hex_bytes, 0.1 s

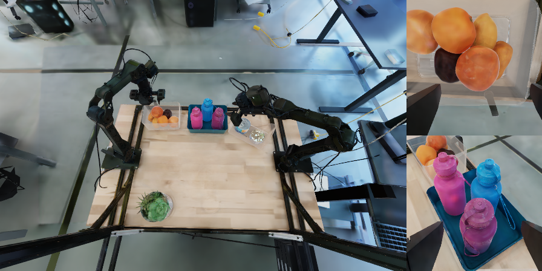R 145 681 461, -66 62 42, 53 0 85, 67. L -294 750 549, -1 100 -4, -100 -1 -4, 79. Camera 933, 0 91 42, 100 0 0

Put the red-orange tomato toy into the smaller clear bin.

done
